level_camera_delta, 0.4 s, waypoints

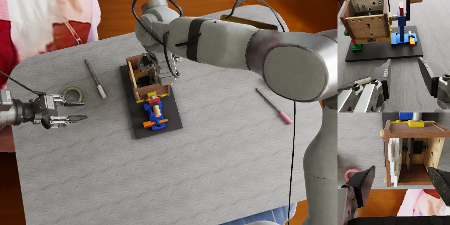R -28 1010 483, -7 97 21, -96 -1 -27, 70. L -242 1054 367, 80 57 21, 26 0 -97, 35. Camera 1254, 0 95 33, 100 0 0

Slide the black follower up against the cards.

R499515504500501501501 L500500500500500500499
